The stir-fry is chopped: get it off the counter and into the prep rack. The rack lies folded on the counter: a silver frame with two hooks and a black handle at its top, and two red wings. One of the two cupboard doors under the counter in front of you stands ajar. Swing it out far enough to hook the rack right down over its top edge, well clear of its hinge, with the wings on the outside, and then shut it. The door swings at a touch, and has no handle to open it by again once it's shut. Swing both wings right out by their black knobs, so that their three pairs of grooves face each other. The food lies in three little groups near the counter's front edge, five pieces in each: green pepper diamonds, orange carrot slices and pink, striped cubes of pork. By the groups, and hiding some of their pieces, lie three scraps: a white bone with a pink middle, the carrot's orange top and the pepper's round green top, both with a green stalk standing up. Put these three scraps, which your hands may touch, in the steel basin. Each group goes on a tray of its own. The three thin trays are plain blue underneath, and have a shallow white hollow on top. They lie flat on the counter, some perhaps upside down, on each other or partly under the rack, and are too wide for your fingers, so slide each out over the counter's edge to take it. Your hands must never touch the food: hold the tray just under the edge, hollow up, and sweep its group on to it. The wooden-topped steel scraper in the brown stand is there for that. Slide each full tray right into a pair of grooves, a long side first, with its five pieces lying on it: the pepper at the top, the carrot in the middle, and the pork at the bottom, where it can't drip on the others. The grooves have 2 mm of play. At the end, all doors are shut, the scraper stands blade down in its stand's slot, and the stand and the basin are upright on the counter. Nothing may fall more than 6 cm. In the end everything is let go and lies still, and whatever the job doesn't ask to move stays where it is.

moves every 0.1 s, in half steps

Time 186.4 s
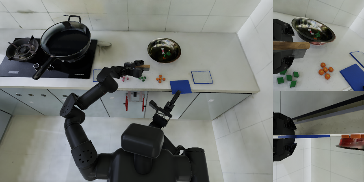C563 R578739371558500581500400500007e571753257 L512718413563553557498574433020e415700315

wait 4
R499496483500498500493
R497490467
R491484450503492502493
R484482446504484505493
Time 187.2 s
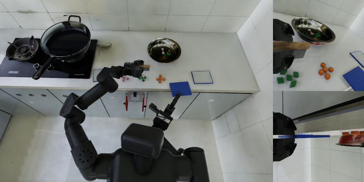C563 R576737365555500584502400499007e575753252 L512718413563553557498574433020e415700315

R479472459510476518493
R474462477514470530493
R475456487517474529493e549486474
R479460489515478526493e528490463
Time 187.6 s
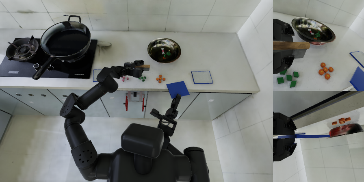C563 R571732361538502592521402493007e587750246 L512718413563553557498574433020e415700315

R484472488510480525493
R490468489511482523493
R485470491510484525493e514490462
R480480490506486528493e493496454
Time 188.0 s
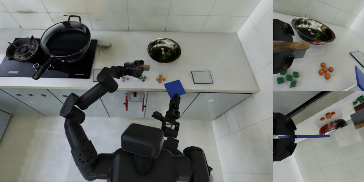C563 R567728360526502597537407492007e592748241 L512718413563553557498574433020e415700315

R489484488505490529493
R489484488506490528493
R477484488507488542493
R469486485506484555493
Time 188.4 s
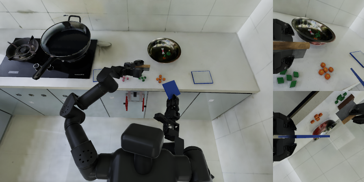C563 R562727359516505599559420494007e590747233 L512718413563553557498574433020e415700315

R470482484507484561493
R476482482506486558493
R476486482505486560493
R475488484505486560493
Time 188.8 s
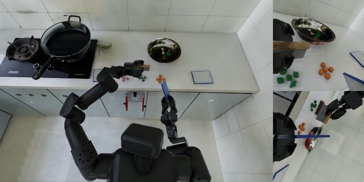C563 R550723355497504600591460505007e581744216 L512718413563553557498574433020e415700315

R476494485502488558493
R471500487497486557493e478484463
R463508484492486559493e489488477
R463508484489486556493
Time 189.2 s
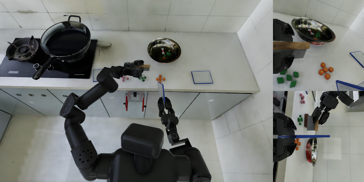C563 R542723352483502599599503517007e574741209 L512718413563553557498574433020e415700315

R457510485484484556493
R457510485484484556493e470496488
R456512484483484558493e484496492
R457516485482484555493
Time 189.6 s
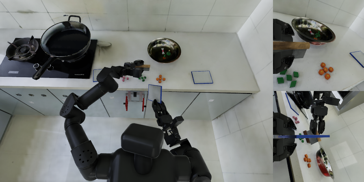C563 R532723349471503596587541526007e568741206 L512718413563553557498574433020e415700315

R456518487481484554493
R456520487480484556493e500500500
R462532493476482554493e515506509
R467542501475482552493
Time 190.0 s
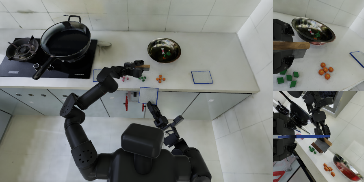C563 R522726346457501590558577527007e565741206 L512718413563553557498574433020e415700315

R475550510469482549493
R479556515467482550493e530522540
R484558518469484547493e546522543
R482562517467482545493
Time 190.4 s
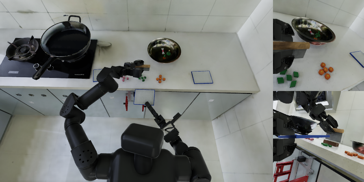C563 R517734348445500584521597514007e569745213 L512718413563553557498574433020e415700315

R482550514473484535493
R489540514481490523493e543510534
R494526522490494513493e553508535
R492518528495496504493
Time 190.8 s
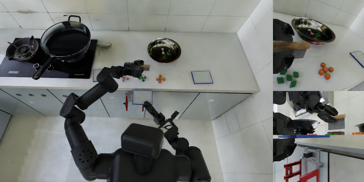C563 R515742352439500579500600500007e576747220 L512718413563553557498574433020e415700315

R495506520
R497504505e514502511
R497504498e515498502
R495502497
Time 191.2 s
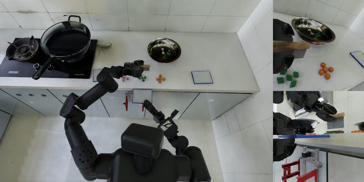C563 R515742354439500579500600500007e578748223 L512718413563553557498574433020e415700315

R495500497
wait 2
L499516497497500501490
L499530494494500501490
L500544493492498502490
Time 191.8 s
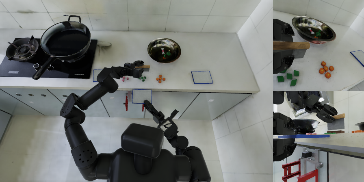C563 R514742354438500579500600500007e578748223 L512720413563554556498573432020e415700314

L500548493492498502490
L502530473
L502514454
L503506443
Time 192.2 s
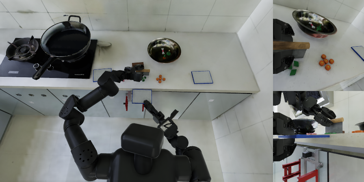C563 R514742354438500579500600500007e578748223 L512725407562556555498572430020e412702312

L497504444
L498504442
L497504444
L500504443
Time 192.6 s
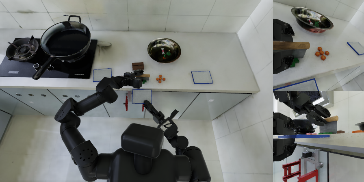C563 R514742354438500579500600500007e578748223 L511725396562556555498572430020e407703308

L500504443
L500504446
L497504451
L498502458
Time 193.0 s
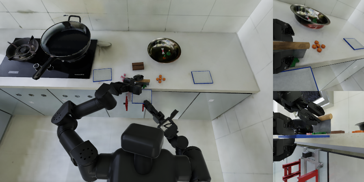C563 R514742354438500579500600500007e578748223 L511725386562556555498571430020e404704305

L498502466
L498504468
L498504468
L499508471
